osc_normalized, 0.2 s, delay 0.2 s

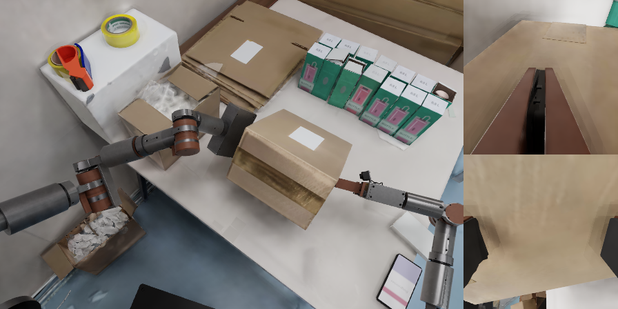R 537 -355 931, 7 99 -14, 46 -16 -87, 72. L 620 -78 925, 44 -53 -72, 73 -25 63, 0. Camera 133 -151 1678, 47 14 -87, 29 -96 1

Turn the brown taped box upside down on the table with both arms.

[-0.004, 0.010, 0.015, 0.198, 0.567, -0.207, -1.00, 0.010, -0.002, 0.020, 0.000, 0.000, 0.000, 1.00]
